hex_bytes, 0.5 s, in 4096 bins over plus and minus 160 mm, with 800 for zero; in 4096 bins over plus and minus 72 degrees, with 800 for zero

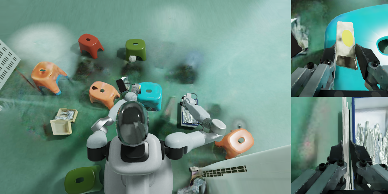R 392 1477 685, 4 91 40, 99 1 -14, 10. L -56 1405 824, 18 69 70, 97 1 -26, 28. Camera 1678, 1 89 46, 100 -1 0

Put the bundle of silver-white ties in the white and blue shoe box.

5BEC61B4B81B8437DBFFF7669C18C17FB7FB7FAD10
